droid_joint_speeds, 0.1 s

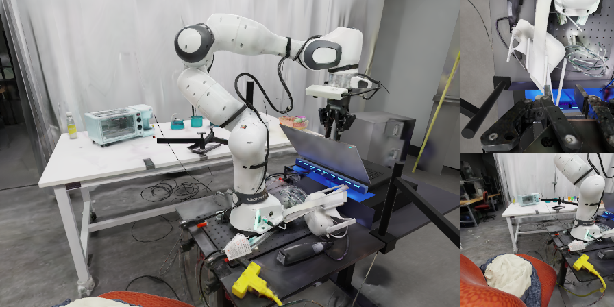R joints 135 -51 22 -153 18 102 -37, -88 -290 318, 2 1 -100, 100 4 2, 37. Camera -695 453 592, 82 -44 -36, -48 -88 0

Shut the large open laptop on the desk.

[0.00, 0.28, 0.15, -0.06, 0.08, 0.34, 0.02, 1.00]
